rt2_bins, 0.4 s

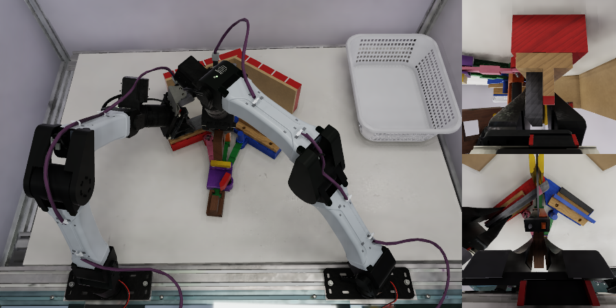R 355 37 131, 43 -4 -90, -11 -99 -1, 22. L 412 126 66, 35 -79 -50, 92 40 0, 22. Camera -177 -14 929, 50 3 -87, 0 -100 -3

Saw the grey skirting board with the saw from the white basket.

0 118 130 128 129 128 127 255 128 128 128 128 128 128 255
